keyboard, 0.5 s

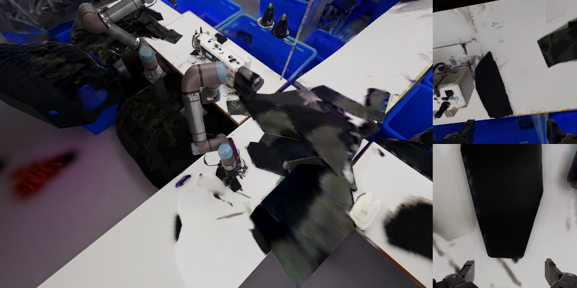R 114 1296 377, 26 91 -33, 79 0 61, 87. L -329 932 1667, 39 88 25, -53 0 85, 88. Camera 1360, -1 89 45, 100 1 0

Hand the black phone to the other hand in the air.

R> a3 f29 L> a25 f7 s8 k1 e17 j2
